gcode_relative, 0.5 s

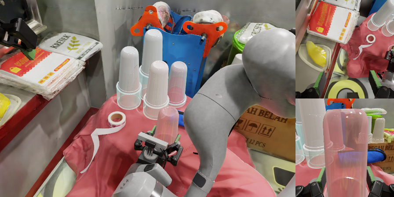R 431 -59 54, 90 -43 -2, -43 -90 2, 78. L 349 296 392, 49 -1 -87, -1 -100 1, 87. Camera -72 22 668, 73 -2 -68, 0 -100 3

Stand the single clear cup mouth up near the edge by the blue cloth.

T1 G91 G1 X-3.0 Y0.3 Z-9.0 A0.4 B1.1 C0.5 S77.6
